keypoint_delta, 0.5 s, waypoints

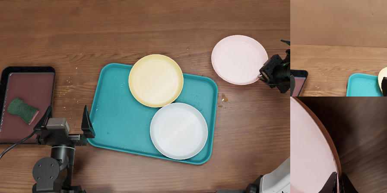R 354 852 360, -28 91 29, 65 40 -64, 6. L -220 713 208, 1 5 100, 100 -3 0, 94. Camera 918, -2 95 33, 100 2 0

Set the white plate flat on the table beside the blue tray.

R493511507492496497485493506 L500500500
